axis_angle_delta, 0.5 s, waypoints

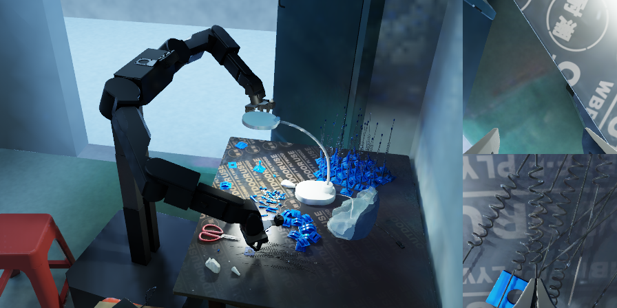R 556 -340 27, 15 11 -98, 61 -79 0, 1. L 338 385 73, 25 -11 -96, -42 -91 0, 59. Camera 880 -1461 1204, -29 77 -56, 94 35 0

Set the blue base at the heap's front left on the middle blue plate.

right position: -0.1 0.1 -0.1; rotation: 0.04 0.39 0.92 0.5; gripper: 1.6
left position: 0.0 0.0 0.0; gripper: 6.0
